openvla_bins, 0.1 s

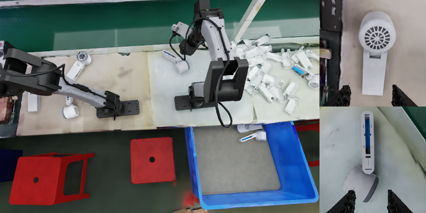R 112 -256 833, -27 12 95, 57 -78 26, 35. L -609 -68 788, -4 2 100, 99 -15 4, 44. Camera 859, 0 -28 -96

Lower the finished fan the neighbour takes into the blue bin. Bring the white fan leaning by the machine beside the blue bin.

126 128 128 128 128 126 96 128 128 128 128 128 128 120
